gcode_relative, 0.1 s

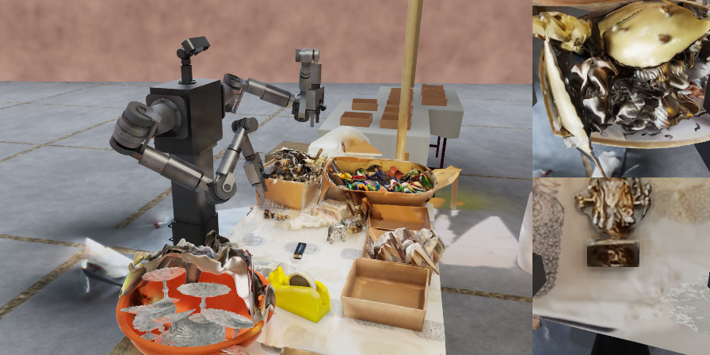R 302 60 114, 34 8 -94, 23 -97 0, 79. L 423 407 350, 1 0 -100, -1 -100 0, 80. Camera 949 -1675 859, -32 88 -34, 94 34 0

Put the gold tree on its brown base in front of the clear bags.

M2
